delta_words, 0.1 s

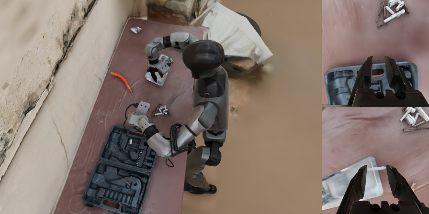R -5 1045 897, 21 95 -22, -70 -1 -71, 37. L -74 1051 621, 18 89 43, 93 -1 -37, 23. Camera 1119, 1 83 56, 100 -1 0

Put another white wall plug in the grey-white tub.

R right 12 down 3 away 43 tipaway 2 ccw 7 tipleft 1 close 37 L right 14 down 3 away 19 tipnear 1 cw 8 tipleft 1 close 1
